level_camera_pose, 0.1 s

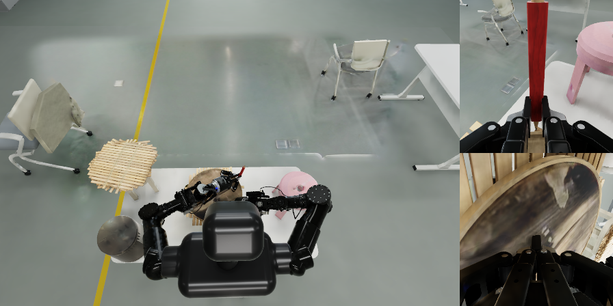R -19 1145 386, -68 69 23, -73 -68 -12, 0. L 65 1118 539, 75 38 55, 56 8 -82, 13. Camera 1431, 1 85 52, 100 -2 0
R495786347432569523427432488000 L516780385575538555556508418013

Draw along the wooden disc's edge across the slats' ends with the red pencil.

R496787346433571522426433489000 L514780388573540556559506420000
